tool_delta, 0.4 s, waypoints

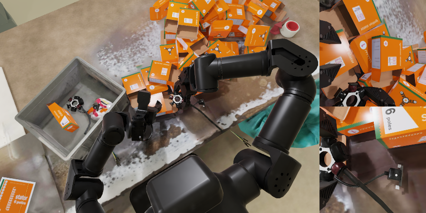R 94 914 355, -21 98 -6, 24 0 -97, 84. L -36 880 326, 13 76 64, 98 0 -19, 40. Camera 981, 0 94 33, 100 0 0

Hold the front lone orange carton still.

R496498498501499499485 L499501501500499500499
